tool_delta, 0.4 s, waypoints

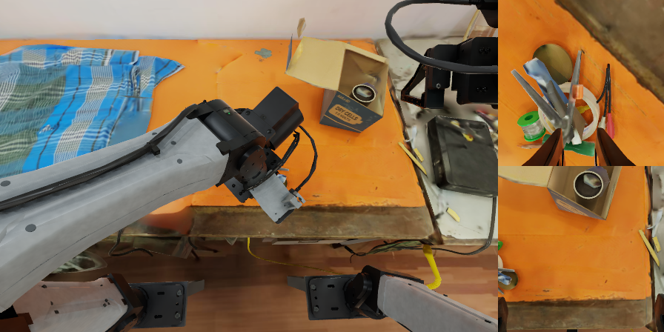R 276 246 226, -1 88 47, 100 1 0, 98. L 26 453 175, 19 97 17, -72 26 -64, 23. Camera 567, 1 91 41, 100 -2 0

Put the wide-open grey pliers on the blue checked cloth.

L503500526499501502499
